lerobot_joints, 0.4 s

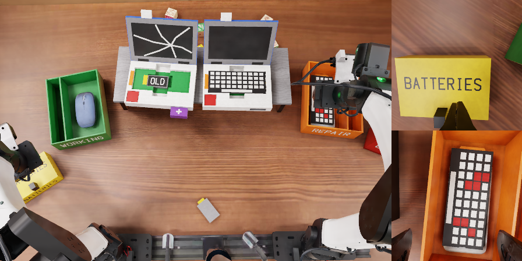R joints -12 93 64 -38 -4 -8, 369 -313 114, 39 0 -92, -4 -100 -2, 72. L joints 45 81 53 -46 -1 12, 201 460 106, 19 21 -96, 54 -84 -8, 0. Camera 24 27 902, 31 1 -95, -2 -100 -2
{"right_j1.pos": -11.7, "right_j2.pos": 93.2, "right_j3.pos": 63.9, "right_j4.pos": -37.8, "right_j5.pos": -4.5, "right_j6.pos": -8.4, "right_grip.pos": 76, "left_j1.pos": 45.1, "left_j2.pos": 80.9, "left_j3.pos": 52.5, "left_j4.pos": -45.7, "left_j5.pos": -1.4, "left_j6.pos": 12.3, "left_grip.pos": 0}

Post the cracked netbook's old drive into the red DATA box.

{"right_j1.pos": -7.6, "right_j2.pos": 80.6, "right_j3.pos": 74.9, "right_j4.pos": -57.3, "right_j5.pos": -13.7, "right_j6.pos": -20.0, "right_grip.pos": 76, "left_j1.pos": 45.1, "left_j2.pos": 80.9, "left_j3.pos": 52.5, "left_j4.pos": -45.7, "left_j5.pos": -1.4, "left_j6.pos": 12.3, "left_grip.pos": 0}
